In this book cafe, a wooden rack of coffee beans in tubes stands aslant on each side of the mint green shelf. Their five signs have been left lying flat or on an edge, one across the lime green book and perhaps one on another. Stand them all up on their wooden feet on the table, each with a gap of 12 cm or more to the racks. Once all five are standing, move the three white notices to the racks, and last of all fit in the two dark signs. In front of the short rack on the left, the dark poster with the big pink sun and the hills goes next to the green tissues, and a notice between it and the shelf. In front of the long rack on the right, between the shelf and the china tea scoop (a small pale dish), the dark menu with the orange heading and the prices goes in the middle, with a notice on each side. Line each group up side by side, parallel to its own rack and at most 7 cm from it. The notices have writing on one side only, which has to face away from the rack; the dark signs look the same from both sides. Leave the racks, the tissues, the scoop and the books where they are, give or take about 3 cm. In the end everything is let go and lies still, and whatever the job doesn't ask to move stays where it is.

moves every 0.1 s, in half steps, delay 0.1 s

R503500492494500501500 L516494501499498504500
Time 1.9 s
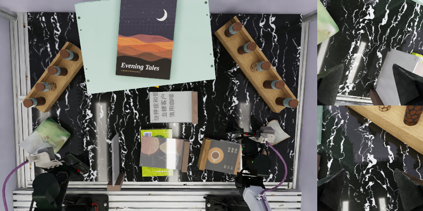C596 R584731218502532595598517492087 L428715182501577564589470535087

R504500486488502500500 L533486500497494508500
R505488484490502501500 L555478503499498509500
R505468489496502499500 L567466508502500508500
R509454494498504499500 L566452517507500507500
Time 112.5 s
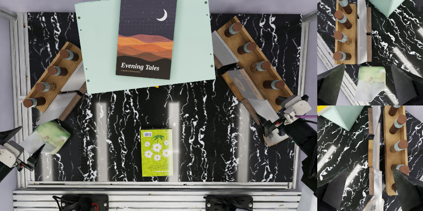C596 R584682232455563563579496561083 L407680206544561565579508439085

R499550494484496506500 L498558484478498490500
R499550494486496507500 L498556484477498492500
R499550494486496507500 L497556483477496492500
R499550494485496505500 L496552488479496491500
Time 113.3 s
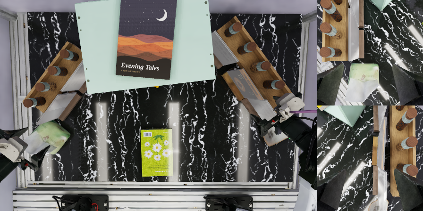C596 R583688232452565558578501563085 L408687204548565559579497439087

L496498499
R501496498 L496498499
R501496498 L497496501
R501496498 L497496501
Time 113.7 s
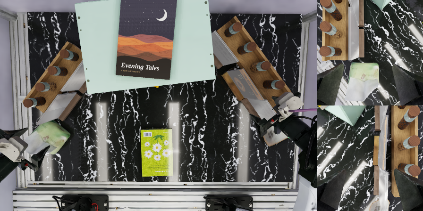C596 R583689231451566558578502563085 L407687204547566559580498439087

R500496500 L499496502
R500496500 L500496500
R500496500 L500496500
R500496500 L500496500
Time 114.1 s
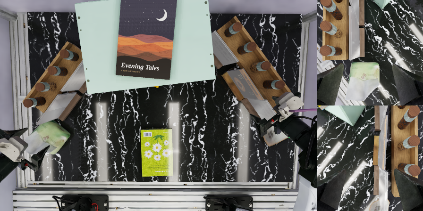C596 R583689231451566558578502563085 L407688204547566559580498439087

R500496500 L500496500
R500496500 L500496500
R500496500 L502496501
R500496500 L500496500
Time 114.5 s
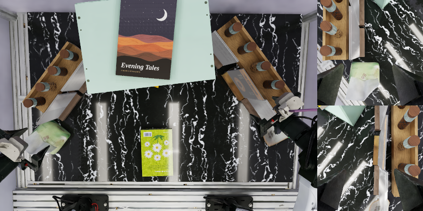C596 R583689231451566558578502563085 L407688204547566559580498439087

L500496500
L500496500
L500496500
L502496501
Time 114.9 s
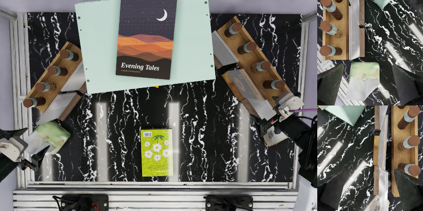C596 R583689231451566558578502563085 L407688204547566559580498439087

L502496501
L500496500
L500496500
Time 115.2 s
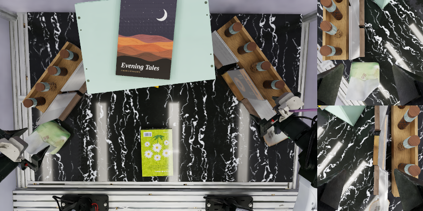C596 R583689231451566558578502563085 L407688204547566559580498439087

done
